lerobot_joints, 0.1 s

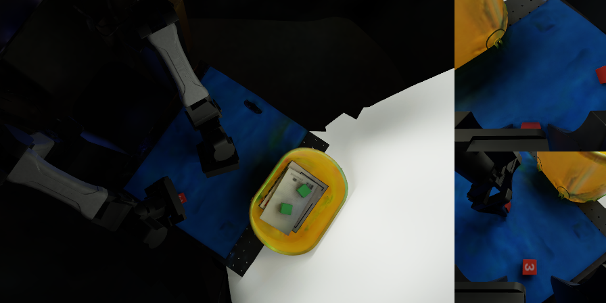R joints 1 106 78 -37 -32 -51, 408 -178 75, 33 54 -77, 86 -51 2, 73. L joints -27 123 89 -22 7 11, 441 14 17, 44 -36 -83, -64 -77 0, 57. Camera 517 -55 1066, -6 9 -99, 83 56 0
{"right_j1.pos": 1.5, "right_j2.pos": 106.4, "right_j3.pos": 77.7, "right_j4.pos": -37.2, "right_j5.pos": -31.8, "right_j6.pos": -51.3, "right_grip.pos": 99, "left_j1.pos": -26.8, "left_j2.pos": 123.4, "left_j3.pos": 89.0, "left_j4.pos": -22.1, "left_j5.pos": 6.8, "left_j6.pos": 10.7, "left_grip.pos": 78}

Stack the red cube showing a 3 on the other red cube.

{"right_j1.pos": 5.7, "right_j2.pos": 109.0, "right_j3.pos": 77.1, "right_j4.pos": -31.5, "right_j5.pos": -27.0, "right_j6.pos": -47.8, "right_grip.pos": 88, "left_j1.pos": -26.7, "left_j2.pos": 121.7, "left_j3.pos": 89.1, "left_j4.pos": -24.3, "left_j5.pos": 7.1, "left_j6.pos": 10.7, "left_grip.pos": 78}
